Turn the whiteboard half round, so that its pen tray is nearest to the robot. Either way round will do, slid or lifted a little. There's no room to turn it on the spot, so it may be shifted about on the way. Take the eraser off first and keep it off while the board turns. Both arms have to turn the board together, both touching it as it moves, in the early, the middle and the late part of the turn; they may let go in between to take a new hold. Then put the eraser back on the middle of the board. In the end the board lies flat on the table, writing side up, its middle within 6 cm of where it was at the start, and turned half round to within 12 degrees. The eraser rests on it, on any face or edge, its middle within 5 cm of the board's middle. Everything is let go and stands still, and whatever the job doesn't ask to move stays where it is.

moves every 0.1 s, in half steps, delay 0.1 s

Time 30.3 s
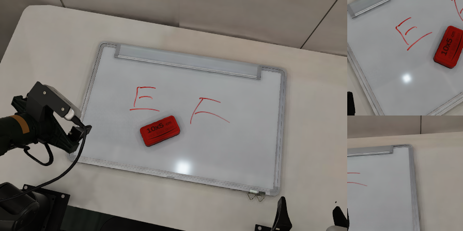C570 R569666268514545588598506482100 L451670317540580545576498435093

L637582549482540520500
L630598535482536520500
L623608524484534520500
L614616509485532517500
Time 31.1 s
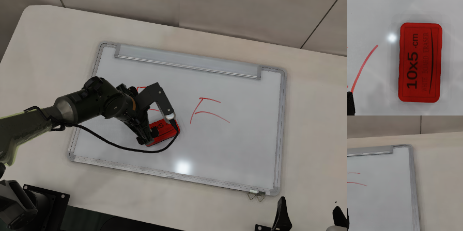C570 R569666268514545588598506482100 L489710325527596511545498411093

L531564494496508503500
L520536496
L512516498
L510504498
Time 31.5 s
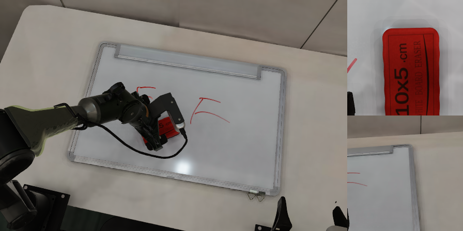C570 R569666268514545588598506482100 L492717325525596509542498409093

L507502496
L507502496
L507502496
L507502496
L508502498
L508502498
L506502499
L506500499
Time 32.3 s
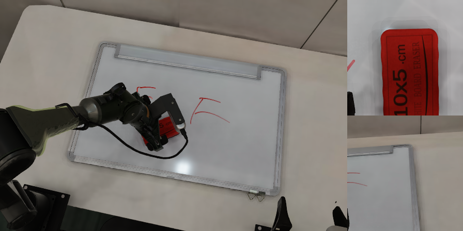C570 R569666268514545588598506482100 L492718324526596509542497409093

L506500499
L506500499
L504500499
L504500499
L504500499
L504500499
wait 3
L509514504
L516530507
L511540506
L507542503
L502532500
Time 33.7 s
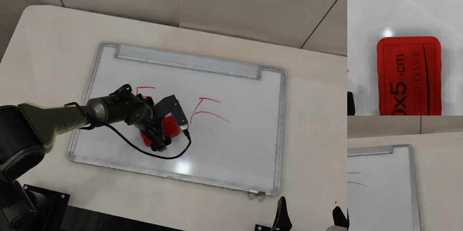C570 R569666268514545588598506482100 L494722325526596509542497409093

L497524496
L493516495
L491512494
L491510494
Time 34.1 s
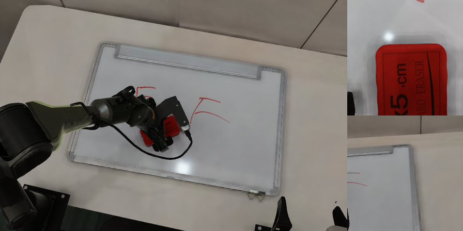C570 R569666268514545588598506482100 L495725326527596510542497409093

L491508494
L491508494
L491508494
L491508494
L491508494
L491506494
L493506495
L495504497
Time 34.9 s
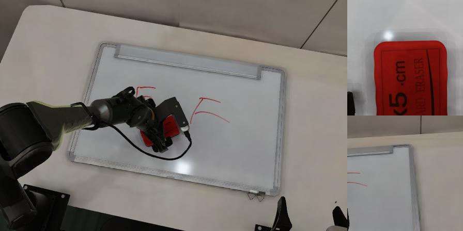C570 R569666268514545588598506482100 L495726326527596509542497409093

L495502497
L495502497
L495502497
L496502499
L498502498
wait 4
L498500498500500500460
L498500498500500500460
L498500500500500500469
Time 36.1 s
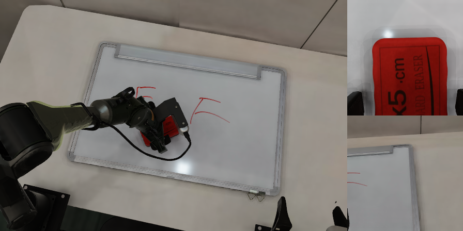C570 R569666268514545588598506482100 L494726325526596509542497409068

L500498500500500500488
L500498500500500500491
L500498500500500500492
L500498502502500500493
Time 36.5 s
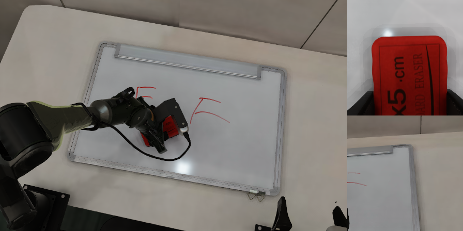C570 R569666268514545588598506482100 L494726325526596509542497409054

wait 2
L500488500
L500478500
L500456500
L500436500
L503426504
L505426505
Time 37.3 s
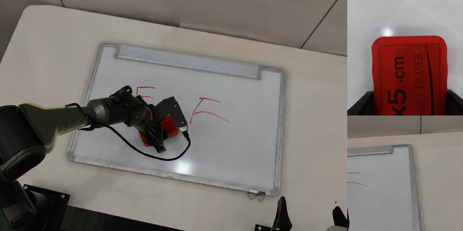C570 R569666268514545588598506482100 L493721324525596508542497409054

L505448505
L503468504
L503482504
L503484505
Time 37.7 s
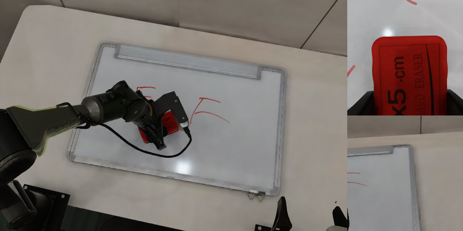C570 R569666268514545588598506482100 L494716324525596508542497409054

L503484505
L503484505
L505484505
L505484505
L505484505
L505484505
L505484505
L503486505
L503492504
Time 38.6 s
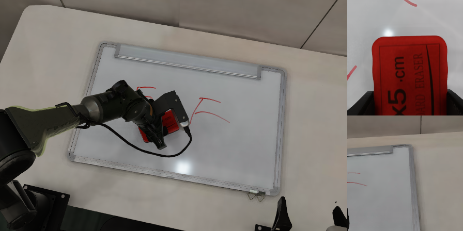C570 R569666268514545588598506482100 L494714325526596509541497409054

L500496502
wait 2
L477496517500494500490
L454496534500488500490
L414496559500478500490
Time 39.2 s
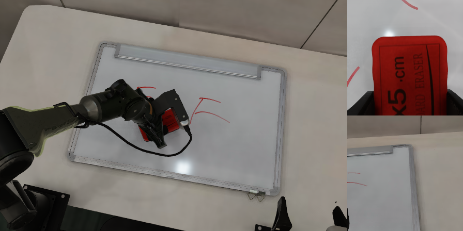C570 R569666268514545588598506482100 L493713326526596510543498410054

L383502575498472500490
L366504585498468500490
L363504589498466500490
L361504590498466500490
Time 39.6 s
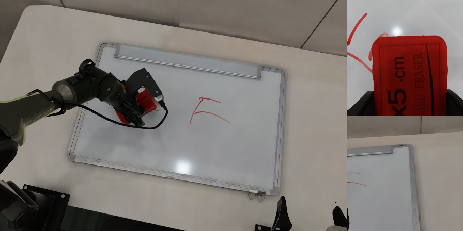C570 R569666268514545588598506482100 L475712340524596515557498418054

L361506588498466498490
L361506588498466498490
L364506591498466498490
L366508591496464499490
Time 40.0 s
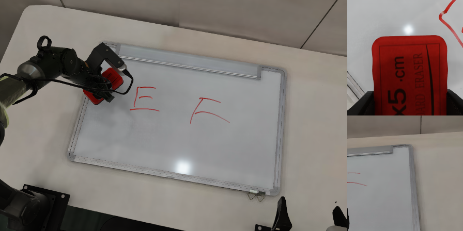C570 R569666268514545588598506482100 L451711356521596520572498431054

L365510589496464499490
L365510589496464499490
L363510589496466499490
L363512589496466499490
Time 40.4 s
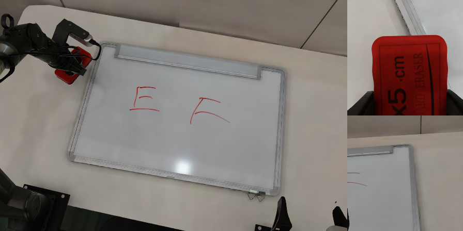C570 R569666268514545588598506482100 L428711372517596524586498448054

L361512590496466499490
L363520588496466499490
L364528583496466499490
L387548566496472499490
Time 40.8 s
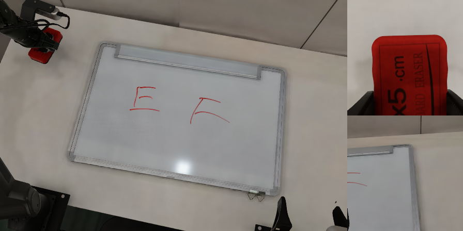C570 R569666268514545588598506482100 L405712389512596527594498466054

L410564551496476499490
L443572530496484499490
L468572515496490499490
L485560507
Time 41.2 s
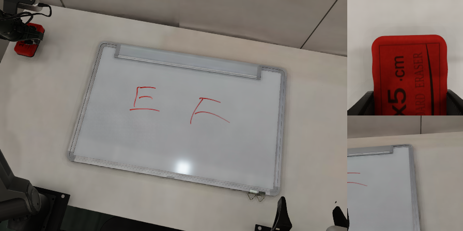C570 R569666268514545588598506482100 L390721397509596526598497478054

L491550506
L491538504
L492534502
L495528497
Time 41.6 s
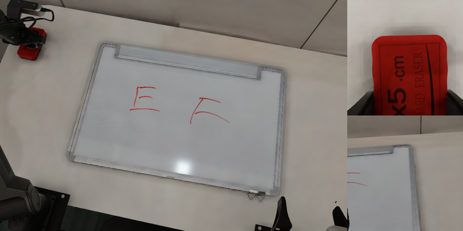C570 R569666268514545588598506482100 L389727398508596526598497479054

L497524495
L497520495
L497518495
L499518494
L499518494
L497518495
L497518495
L497518495
L499518494
L499518494
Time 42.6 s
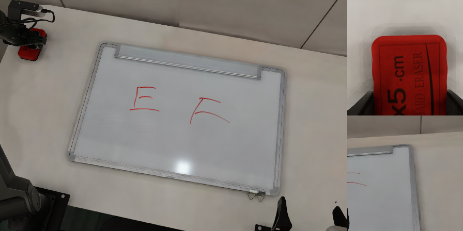C570 R569666268514545588598506482100 L389728398508596527598498480054

L499514496
L499514496
L499514496
L499512496
L499512496
L501512496
L501512496
L501512496
L499512496
L499512496
L501512496
L501510496
L501510496
L501510496
R504508518486500501460 L501484496498500498522
R507516535474500503460 L501458496498500498522
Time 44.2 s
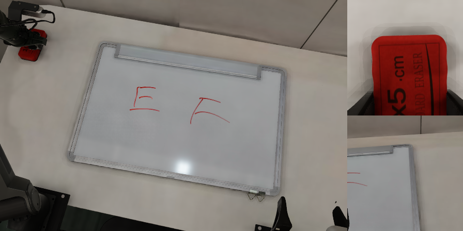C570 R569667268514546588598506482093 L389729398508596527598498480058

R513540563452500506471 L533438483494500499514
R517552584438500507491 L563416477490498502500
R521578594428500507500 L601430463484496503500
R523596593426500507500 L635458450478496504500
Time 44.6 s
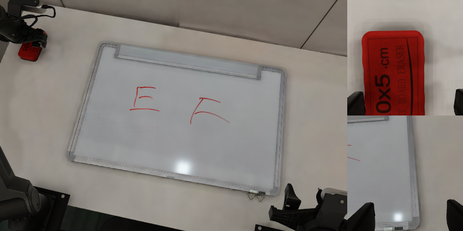C570 R570676277511571569598505480057 L394721395508597523598496481075

R523620581426500507500 L651482438475496505500
R518636570428498509500 L652494434473496508500
R516646550434498507500 L644504436475496507500
R516652536440498506500 L636512437475494507500
